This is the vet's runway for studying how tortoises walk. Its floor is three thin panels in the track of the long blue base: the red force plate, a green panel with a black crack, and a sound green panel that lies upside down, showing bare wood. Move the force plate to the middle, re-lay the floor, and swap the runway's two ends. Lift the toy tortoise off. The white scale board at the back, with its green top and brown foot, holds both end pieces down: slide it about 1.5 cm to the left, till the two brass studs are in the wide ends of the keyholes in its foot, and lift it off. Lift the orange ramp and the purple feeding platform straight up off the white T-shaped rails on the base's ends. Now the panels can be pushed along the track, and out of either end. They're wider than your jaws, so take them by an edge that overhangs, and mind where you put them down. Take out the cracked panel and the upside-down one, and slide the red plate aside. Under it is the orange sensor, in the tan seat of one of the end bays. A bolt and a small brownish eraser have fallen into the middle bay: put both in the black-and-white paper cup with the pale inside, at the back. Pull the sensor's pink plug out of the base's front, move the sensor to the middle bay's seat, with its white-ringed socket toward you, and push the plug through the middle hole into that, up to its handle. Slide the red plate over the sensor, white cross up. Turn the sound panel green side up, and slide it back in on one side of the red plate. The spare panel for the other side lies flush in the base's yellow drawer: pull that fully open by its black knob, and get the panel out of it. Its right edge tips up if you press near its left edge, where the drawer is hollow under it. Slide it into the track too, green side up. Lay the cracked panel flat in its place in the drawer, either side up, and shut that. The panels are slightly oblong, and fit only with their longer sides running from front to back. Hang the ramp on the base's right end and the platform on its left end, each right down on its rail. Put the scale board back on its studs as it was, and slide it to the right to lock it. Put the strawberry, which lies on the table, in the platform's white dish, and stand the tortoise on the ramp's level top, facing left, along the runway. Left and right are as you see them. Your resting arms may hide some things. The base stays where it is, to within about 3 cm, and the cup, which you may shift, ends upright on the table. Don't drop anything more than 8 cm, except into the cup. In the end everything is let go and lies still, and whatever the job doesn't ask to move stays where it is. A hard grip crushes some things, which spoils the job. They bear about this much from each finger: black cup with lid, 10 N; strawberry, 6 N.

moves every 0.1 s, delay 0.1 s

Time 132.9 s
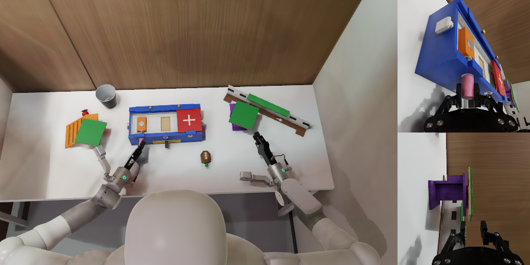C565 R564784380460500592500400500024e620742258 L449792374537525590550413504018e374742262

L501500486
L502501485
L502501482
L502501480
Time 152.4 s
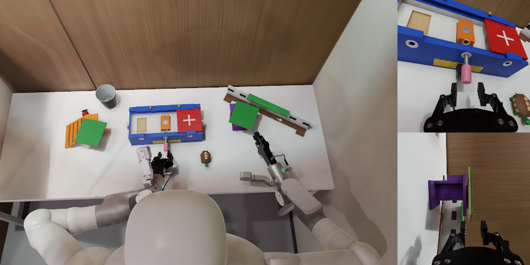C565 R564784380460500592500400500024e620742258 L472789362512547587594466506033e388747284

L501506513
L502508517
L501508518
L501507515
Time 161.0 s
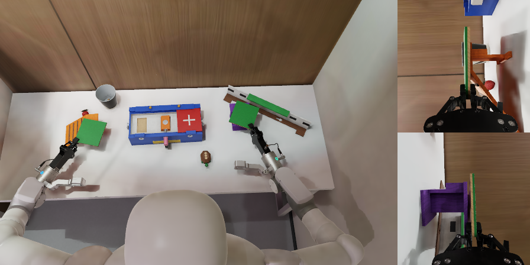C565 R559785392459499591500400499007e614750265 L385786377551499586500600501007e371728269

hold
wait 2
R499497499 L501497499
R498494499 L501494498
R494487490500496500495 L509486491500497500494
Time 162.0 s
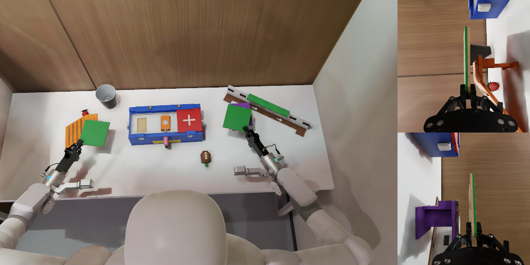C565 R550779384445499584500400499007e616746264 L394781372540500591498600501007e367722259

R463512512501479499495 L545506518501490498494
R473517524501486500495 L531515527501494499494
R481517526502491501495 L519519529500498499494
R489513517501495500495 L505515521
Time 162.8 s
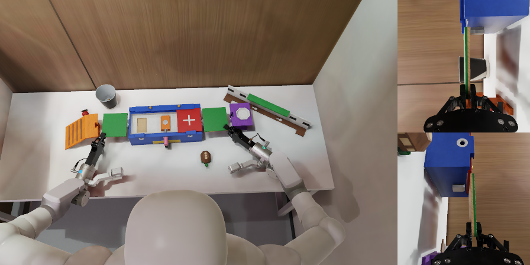C565 R533787391423499564500400498007e604755278 L410789383528499596499600501007e372729270

L501497501
L500497501
L500497501
L500497501
L500497501
L500497501
L500497501
L500498501
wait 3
R499500500 L501498501
R498500500 L502498501
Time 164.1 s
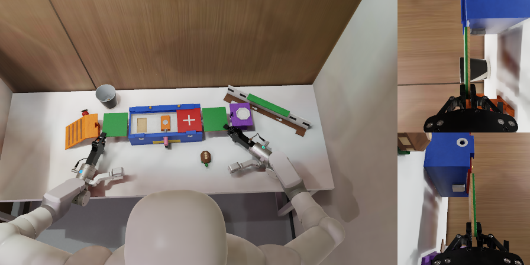C565 R533787391424499564500400498007e604755278 L411788383528499596499600501007e372729270

R495500500 L505498500501499499494
R491500500 L507498500
R489501499 L511500500499500499494
R488501499499499501495 L510502501
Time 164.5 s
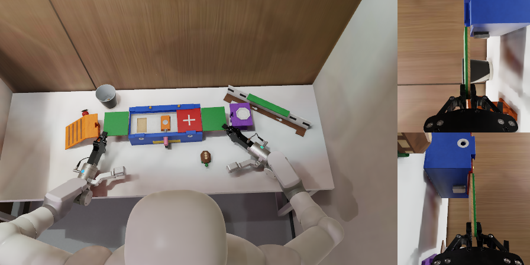C565 R531787391424499565500400498007e603756279 L412787384527498596500600502007e372729270

R492501499 L508501501
R491500499 L508501501
R490500498 L509501500499500500494
R489500498499500500495 L510501500
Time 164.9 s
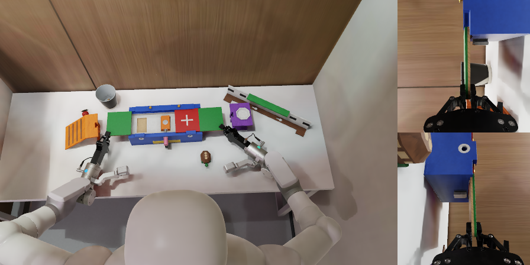C565 R528788391424499565500400499007e602757279 L415787384527499596500600501007e373730271

R490500498 L509500501
R489500497 L510500501
R488500497 L511500501
R488500497 L511500500499500499494
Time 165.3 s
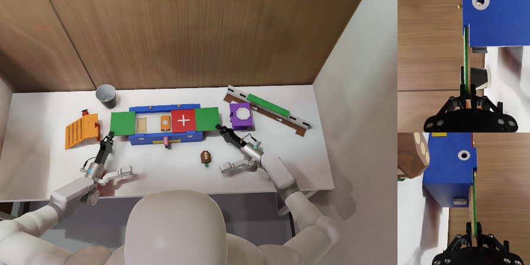C565 R525788391424500565500400499007e602757279 L419788384527499596500600501007e373730272

R488500498 L511500500
R488500498 L511500501
R492500498 L508500501
R493500498 L507500500
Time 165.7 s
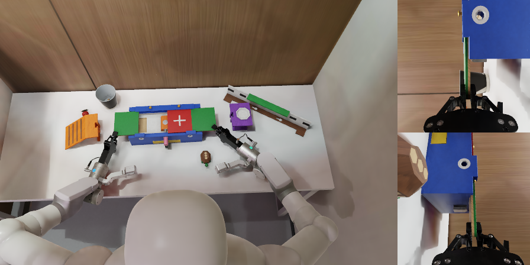C565 R521788391424500565500400499007e600758280 L423788384527500596501600500007e374731273

R493500498 L507500500500499500494
R491500497 L509500500
R491500497 L509499500
R492500498 L507500501
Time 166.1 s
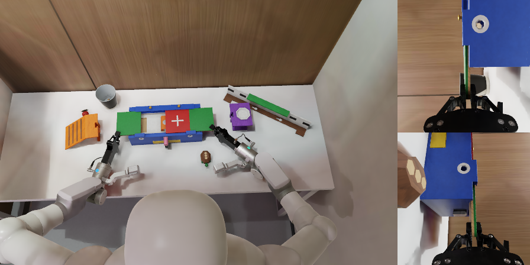C565 R519787391424499565500400499007e600759280 L425788385526500597501600500007e374731274

R493500498500500500495 L506500501
R495500498 L504500500
R496500498 L502499500
R498500498
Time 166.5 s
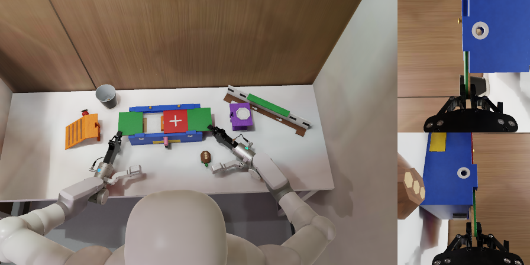C565 R517787391424499565500400499007e599759280 L427788385526500597501600500007e375732275

R498500498
R498500498
R499500498
R499500498
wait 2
R500500499500500500519 L501500500500500500518
R500500500500500500518 L501500500500500500518
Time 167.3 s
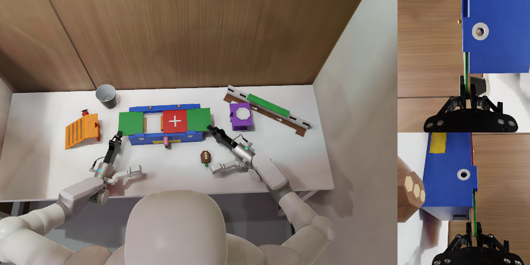C565 R516787390424499565500400499008e599759280 L427788385526500597501600500008e375732275

R500501500500500500515 L500500500500500500514
hold
hold
L499502499
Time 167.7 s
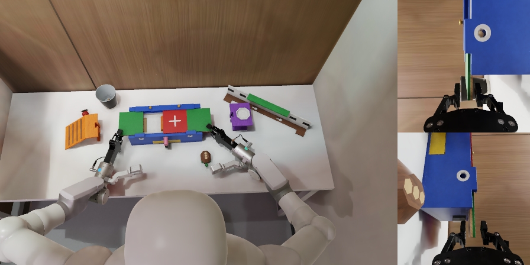C565 R516787390424499565500400499024e599759280 L427787385526500597501600500023e375732275

L499502499
R504501500 L496502499
R507500500 L492502498
R515500500 L484502498500501501500
R523500501 L478502497500502501500
R521496506499503500500 L480499502500510501500
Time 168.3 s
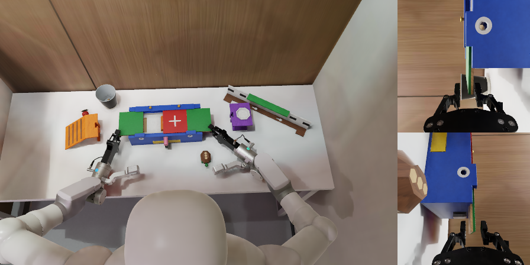C565 R519787390424499565500400499024e600759279 L424787384528499596502600500023e374731274

R516493510499504500500 L486496507500518501500
R505489510500504500500 L489493512500521502500
R499488512500504500500 L495493514500522503500
R491490507 L503495511500515502500
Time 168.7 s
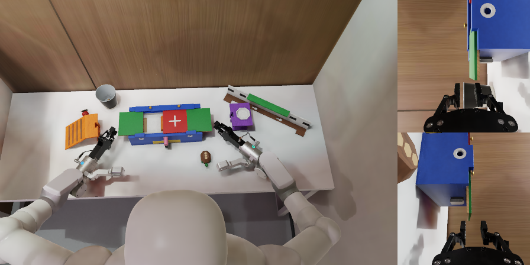C565 R524786393427501569500400501024e602757279 L421784387552499585502600500023e374728274

R487493504 L507498508500507501500
R484496501 L514502502500504501500
R483497500 L516503501
R482498498 L516503500
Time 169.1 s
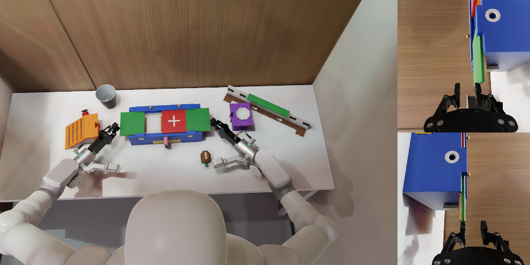C565 R520784395428500570500400500024e600758280 L424783390561499579500600501023e376729279

R483499498 L516503500
R488499498 L511502500
R492499499 L508501500
R495499499 L504501500
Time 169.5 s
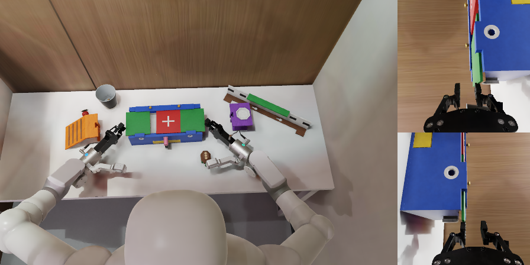C565 R515784394428500569500400500024e598760281 L430783390562500579500600501023e377729280

R495499499 L503501500
R494499499 L503502500
R493499499 L505502500
R494499499 L504502500
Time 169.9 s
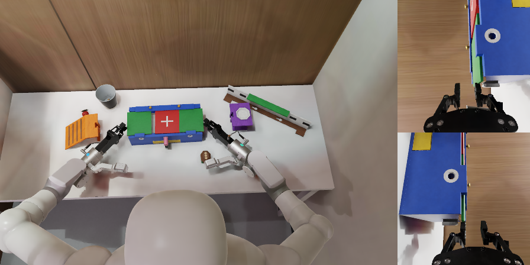C565 R513783394428500570500400500024e598760281 L431783390562500579500600501023e377729280

R495499499 L503502500
R497499499 L501502500
R498499499
hold
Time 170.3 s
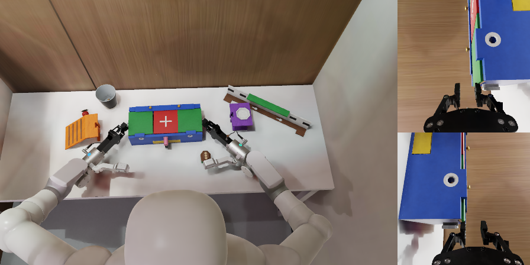C565 R512783394428500569500400500024e597760281 L432783390562500579500600501023e377729280

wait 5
R499500500 L501501500
R498500500 L502500500
R498500500 L502500500
R498500500
R498499500
R498499500
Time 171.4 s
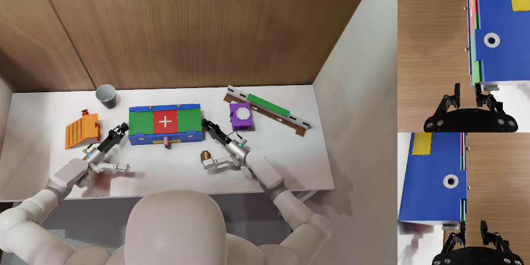C565 R511783394428500570500400500024e597760281 L433784390561500579500600500023e377729280

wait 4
R502500497 L498499495
R505500494500501500500 L494498491
R517501491500508500500 L489489477500509500500
R528503490500515500500 L484480466500517500500
R536507490500525500500 L490471463501522501500
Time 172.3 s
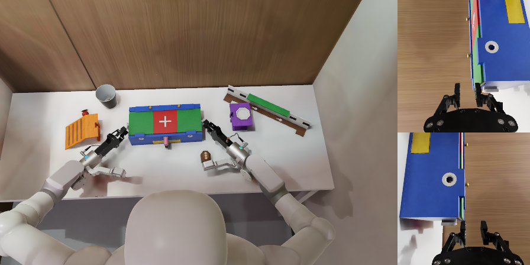C565 R515783392434499575500400500024e599761277 L432781383570500572501600500023e375727278

R539507492499532500500 L505466462501526501500
R538508489499534500500 L523464465501526500500
R538507490500535501500 L534466468501524500500
R534507491499533501500 L547470471501522500500
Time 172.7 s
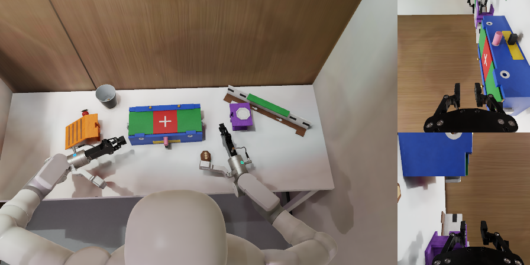C565 R532785389475499597499400499024e599765267 L438769366591500542500600500023e373721276

R533507493499531501500 L553472476501519500500
R524504495500522501500 L555476479501517500500
R515505497500514500500 L555478480501515500500
R510502499500507499500 L541484486500511500500
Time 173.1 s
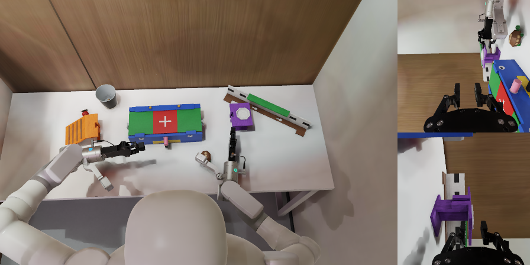C565 R543787387512500599500400500024e590773265 L459759356599501516499600500023e374718280

R504501500 L526488491500507499500
R503501501e495504495 L510495497
R503501501e495504495 L503498499
R504503500 L499499501
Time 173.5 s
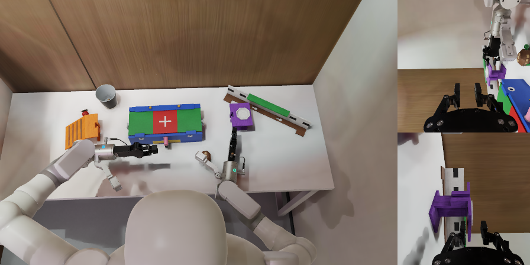C565 R543787387515499599500400499024e587774265 L469756352600500507500600500023e376718283

R504502500 L499499501
R504502500 L499499502
R504502500 L499499502
R504501500 L499499501
R504501500
R504501501 L499499501
R504501501 L499499502
R504501500 L499499502
R504501500 L499499501
R504501500
R504501500
R504501501
R503501501
R502501500
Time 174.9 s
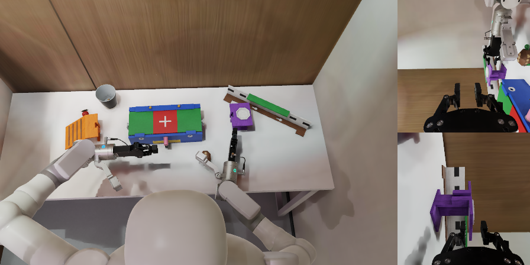C565 R544787387516500599500400500024e587775264 L469756353600500507500600500023e376718283

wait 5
R502501505
R503501509500501500500
R504500518
R503500524500501501500
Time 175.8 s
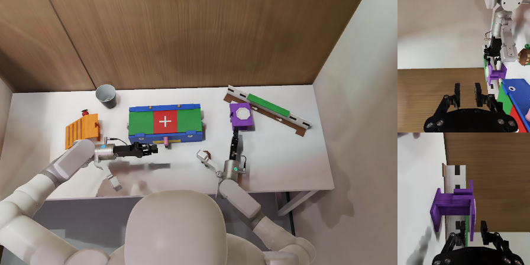C565 R545788389517500599499400500024e586775265 L469755353600500507500600500023e376718283

R504499523e487503511
R502498520e488503509
R502500514
R501499509
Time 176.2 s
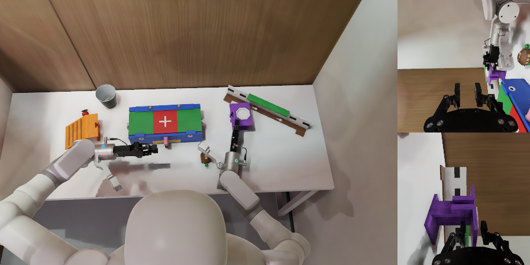C565 R547788397518500598500400500024e582775269 L469755353600500507500600500023e376718283

R499499504500500501476
R498499502500500501476
R498499501500500501486
R498500500
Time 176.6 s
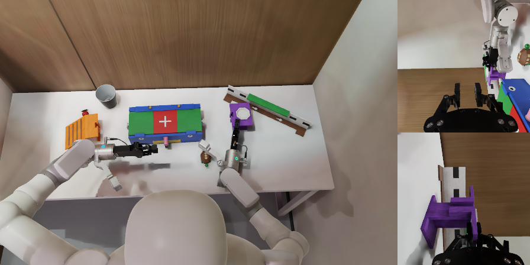C565 R547788399518500598500400500006e582775270 L469755353600500507500600500023e376718283

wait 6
R499495500
R499490500
R492477494501492499495
R484466489501485499495
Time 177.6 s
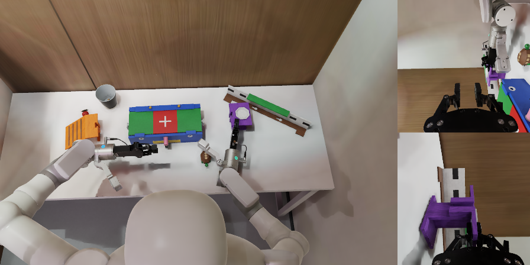C565 R546785398516501599502400501006e584774270 L469755353600500507500600500023e376718283

R473461478501475499496
R463461470501467499495
R462464465501463499495
R461466465502462499496
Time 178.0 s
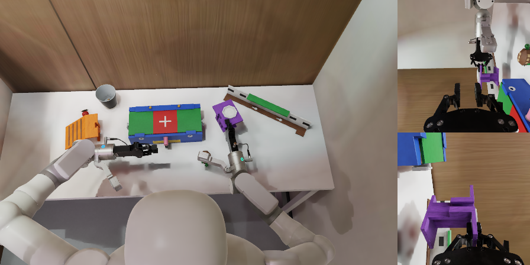C565 R532771389476501597502400501006e600765266 L469755353600500507500600500023e376718283

R461470464502461499496
R461473465502461499495
R462476466502461499496
R462481467501461499496
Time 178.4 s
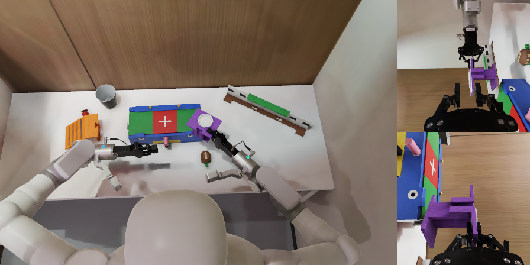C565 R513760372425500566501400501006e611753267 L469755353600500507500600500023e376718283

R462487469501463499496
R461490471502464500496
R472494480501474500496
R482496490501484500496
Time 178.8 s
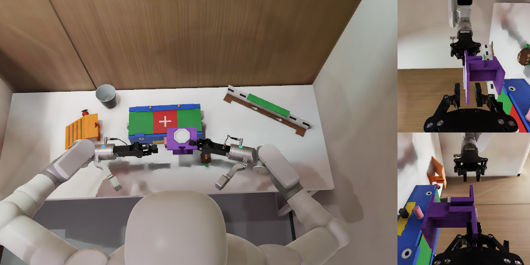C565 R497756358402500518500400500006e606752279 L469755353600500507500600500023e376718283

R492498497500493500496
R497500501
hold
hold
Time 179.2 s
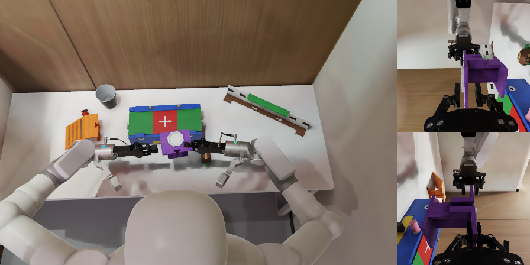C565 R493755356400500508500400500006e602753284 L469755353600500507500600500023e376718283

hold
L504500500
L508500499
L517499497
L524499497500502500500
L524499497
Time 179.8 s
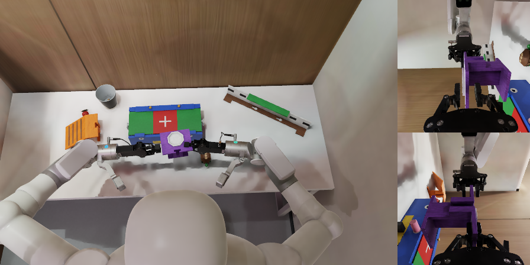C565 R493755356400500509500400500006e602753284 L473755353600500508500600500023e377718284

L521500498
L514500499
L510500499
L505500499500500500477
